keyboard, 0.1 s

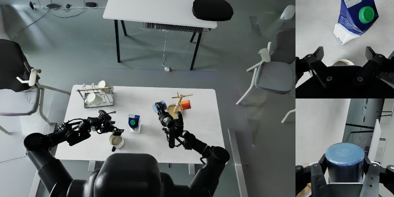R 89 1052 486, -29 56 78, -19 -83 53, 64. L -159 1098 371, 54 79 28, 70 -24 -68, 88. Camera 1272, 2 88 47, 100 -2 0

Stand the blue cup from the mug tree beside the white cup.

R> a5 r2 s4 i4 q5 l6 x41 L> d12 r11 w6 k1 e1 l2
